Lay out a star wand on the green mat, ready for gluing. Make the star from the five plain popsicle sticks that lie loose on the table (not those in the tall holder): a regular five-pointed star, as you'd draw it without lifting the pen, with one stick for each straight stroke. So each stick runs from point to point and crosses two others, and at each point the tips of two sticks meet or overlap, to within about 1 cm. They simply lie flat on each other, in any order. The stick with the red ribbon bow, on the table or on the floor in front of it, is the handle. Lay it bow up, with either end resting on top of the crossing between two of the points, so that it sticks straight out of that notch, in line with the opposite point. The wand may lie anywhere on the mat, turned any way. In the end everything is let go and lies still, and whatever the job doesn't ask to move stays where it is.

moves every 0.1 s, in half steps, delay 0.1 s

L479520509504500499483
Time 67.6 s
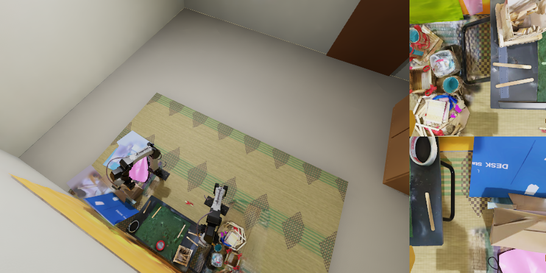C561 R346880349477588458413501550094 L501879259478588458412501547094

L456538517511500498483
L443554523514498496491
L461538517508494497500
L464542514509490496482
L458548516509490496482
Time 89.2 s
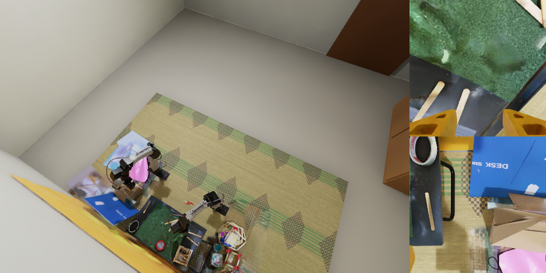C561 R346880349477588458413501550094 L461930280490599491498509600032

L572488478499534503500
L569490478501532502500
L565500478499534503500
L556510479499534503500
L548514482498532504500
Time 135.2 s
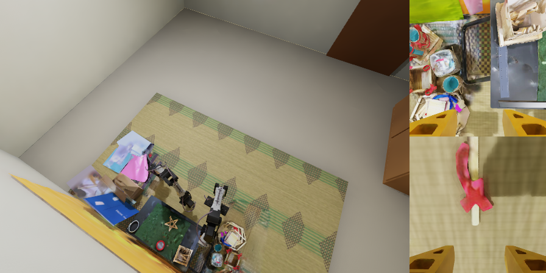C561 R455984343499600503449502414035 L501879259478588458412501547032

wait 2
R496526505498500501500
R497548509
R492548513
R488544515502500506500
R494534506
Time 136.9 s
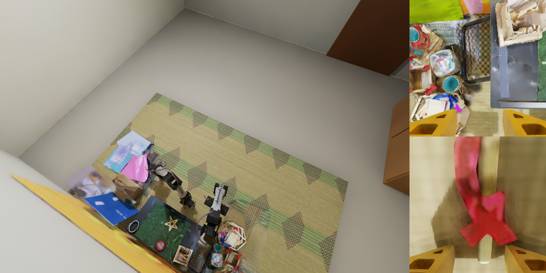C561 R454999346498600503450502413035 L501879259478588458412501547032

R499510496
R499510496
R499510496
R499510496
R499510496
R499510496
R499510496497502502465
R499510496497502502465
R498510501500502500489
R499510503501502502494
R498510504501502502494
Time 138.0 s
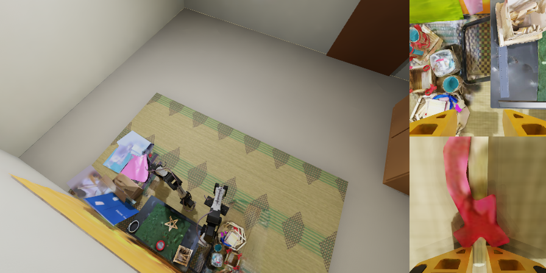C561 R454999345498600501450500413008 L501879259478588458412501547032

R499510503501502502494
R521472481493502493494
R545434460484502484494
R542390458484504484494
R534346458484504487494
R519326453483506489494
R504330449483508489494
R486340440483508492494
R470346431484508494494
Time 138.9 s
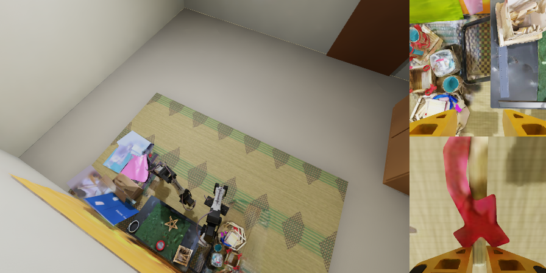C561 R455972342500600500449500414008 L501879259478588458412501547032

R454352420482506495494
R443358415481504493494
R428370411481504496494
R420378409481502496494
R422398415480500499494
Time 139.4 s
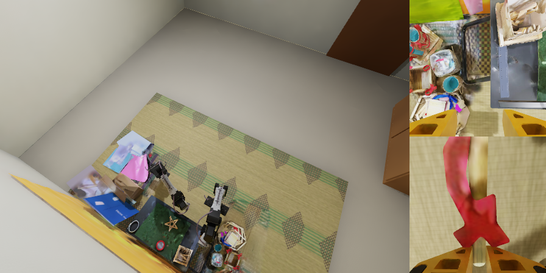C561 R441951331500600499445499417008 L501879259478588458412501547032

R427412424480498499494
R433422432483498499494
R450434447484498501494
R449438445484498501494
R439442442484498501494
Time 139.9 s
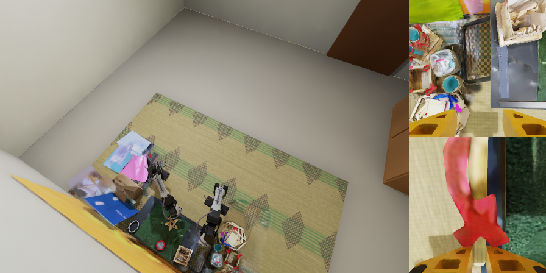C561 R429943321499600497444497417008 L501879259478588458412501547032

R427440434484500501494
R442450445484502501494
R444468449487500502494
R437484449488500503494
R428490442491500504494
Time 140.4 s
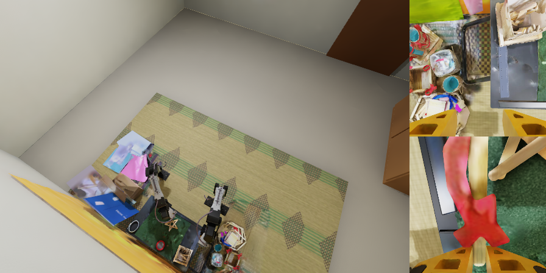C561 R417939313500600493443494418008 L501879259478588458412501547032

R443494451492502506494
R469512465492500506494
R488520475492500506494
R490528485494502506494
R486526497500502507494
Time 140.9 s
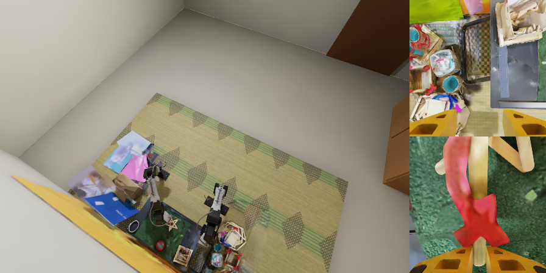C561 R412942307500599489443491418008 L501879259478588458412501547032

R487524499500502507494
R489520495497504507494
R489520495497504507494
R490520499500504507494
R490520499500504507494
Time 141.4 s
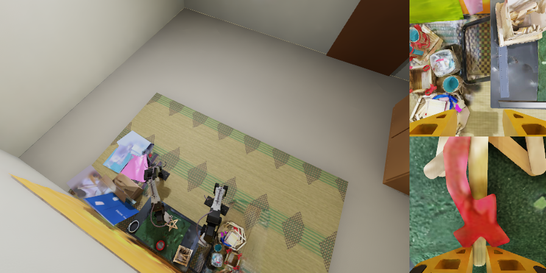C561 R411947307498599490443491418008 L501879259478588458412501547032

R492518498497504507494
R492518498497504507494
R492512498499504506494
R492506498499504506494
R492502498499504506494
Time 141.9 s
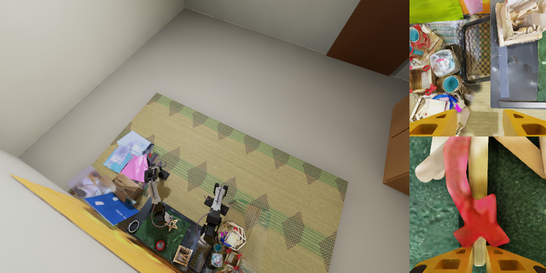C561 R411950307498599490443490418008 L501879259478588458412501547032

R493500497498504504494
R493500497498504504494
R493500497498504504494
R493500497498504504494
R493500497498504504494
R493500497
R494500499
hold
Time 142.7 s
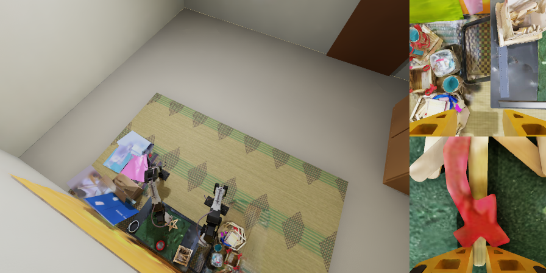C561 R411950306496599489443489419008 L501879259478588458412501547032

hold
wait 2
R501462490490502499494
R502424482481500496494
R500416493492498496494
R497410502504496495494
